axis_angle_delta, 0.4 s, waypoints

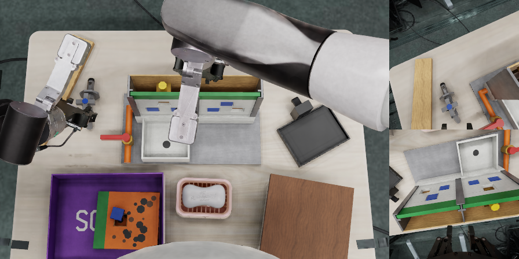R 466 -12 241, 10 -1 -100, 20 98 1, 26. L 433 234 153, 44 -11 -89, -40 -91 -9, 33. Camera 145 -1 1092, 25 0 -97, -1 -100 0

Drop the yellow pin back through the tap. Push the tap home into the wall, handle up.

right position: 0.3 7.2 -1.4; rotation: -0.06 -0.12 0.99 11.1; gripper: 2.7
left position: -0.2 0.6 -8.6; rotation: -0.25 -0.21 0.95 24.4; gripper: 3.4
